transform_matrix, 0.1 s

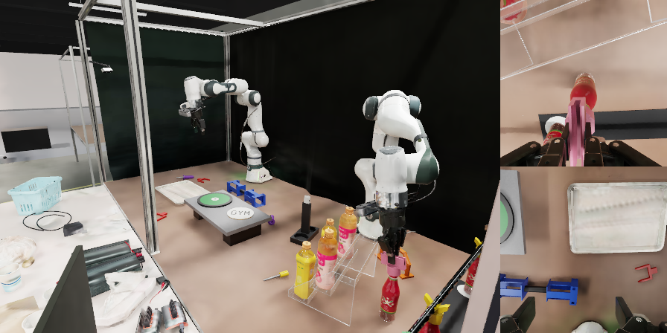R 502 -445 448, -15 -4 -99, 4 -100 3, 87. L 465 855 224, 1 19 -98, -100 -2 -2, 17. Camera 1284 1222 755, -56 -78 -28, -82 58 0
right matrix: 0.987 0.044 -0.152 0.502 0.039 -0.998 -0.039 -0.445 -0.153 0.032 -0.988 0.448; gripper: 0.087
left matrix: 0.020 -1.000 0.015 0.465 -0.982 -0.017 0.188 0.855 -0.188 -0.018 -0.982 0.224; gripper: 0.017

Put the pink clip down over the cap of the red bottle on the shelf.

left matrix: 0.011 -1.000 0.013 0.464 -0.992 -0.009 0.127 0.860 -0.127 -0.014 -0.992 0.222; gripper: 0.000
